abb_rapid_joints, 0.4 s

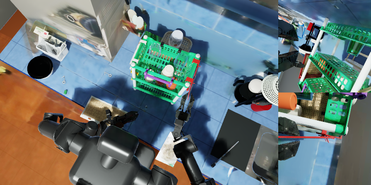R joints -3 -61 33 -127 -33 -5 -43, 523 -219 359, 98 13 13, 10 -97 21, 13. L joints 8 52 -61 -117 134 -12 -39, 297 23 163, 77 -63 7, 20 35 91, 26. Camera 124 -81 1435, 24 12 -96, 46 -89 0
T_ROB_R: MoveAbsJ [-3.4,-61.4,33.1,-127.0,-32.8,-4.7,-42.7], vmax, fine, tool0;
T_ROB_R: g_MoveTo 12.9;
T_ROB_L: MoveAbsJ [8.0,52.1,-60.6,-117.0,134.3,-11.6,-38.6], vmax, fine, tool0;
T_ROB_L: g_MoveTo 26.4;

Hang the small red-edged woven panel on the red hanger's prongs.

T_ROB_R: MoveAbsJ [4.1,-67.4,32.8,-131.1,-30.7,-10.1,-47.7], vmax, fine, tool0;
T_ROB_R: g_MoveTo 13.8;
T_ROB_L: g_MoveTo 27.1;
